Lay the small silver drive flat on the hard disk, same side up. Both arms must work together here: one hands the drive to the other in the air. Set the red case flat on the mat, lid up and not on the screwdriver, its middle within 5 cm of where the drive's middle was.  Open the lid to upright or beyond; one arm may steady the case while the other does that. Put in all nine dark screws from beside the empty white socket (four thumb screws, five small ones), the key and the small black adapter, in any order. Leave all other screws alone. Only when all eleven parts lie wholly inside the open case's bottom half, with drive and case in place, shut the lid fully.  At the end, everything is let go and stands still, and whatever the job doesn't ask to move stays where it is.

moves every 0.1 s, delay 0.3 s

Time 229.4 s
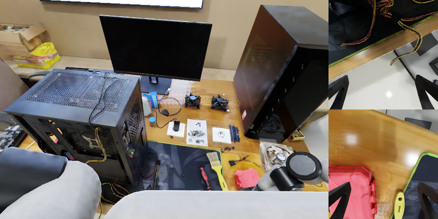C546 R577656283502600492401500485090e624542254 L421651279529586541582500442088e414527258

B501480505
B501480505
B501481505
B501481505
B501481504
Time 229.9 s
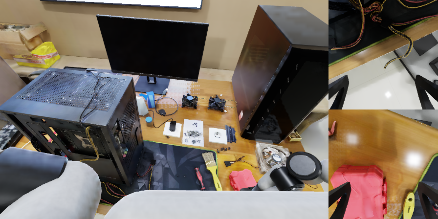C546 R572655286502600492401500485090e620541258 L416651282529586541582500442088e410526262

B501480504
B501480504
B501480505
B501480505
B501485503
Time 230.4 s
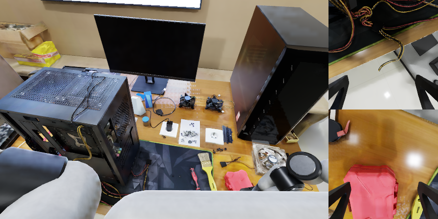C546 R570653283502600492401500485090e618539255 L414648279529586541582500442088e408524259

B501490502
B501495501
hold
hold
hold
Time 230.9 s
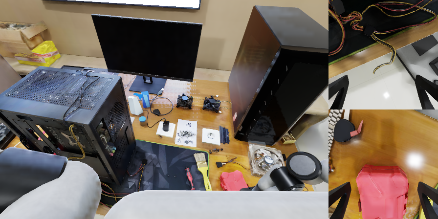C547 R574656284502600492401500485090e621543256 L418651281529586541581500442088e411527260

R501506495493500499500
R502513490485501498500
R502518491483500497500
R500519494485500498500
R497521500492500499500
R497521506
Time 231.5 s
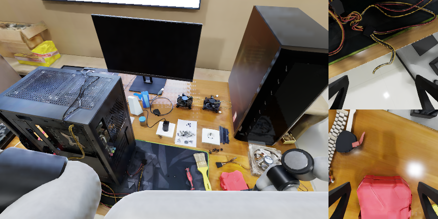C546 R574660283504597476401500487090e619548260 L417651283529586541581500442088e410527262

R497517504
R498510506
R498504510
R497501512
R498500507
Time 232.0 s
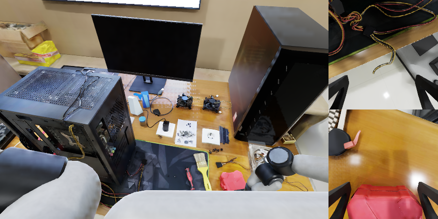C546 R574668284505595469401501487090e615558264 L417651283529586541581500442088e410527262

R500499506
R501499507
R500499509
R499499509
R499500508
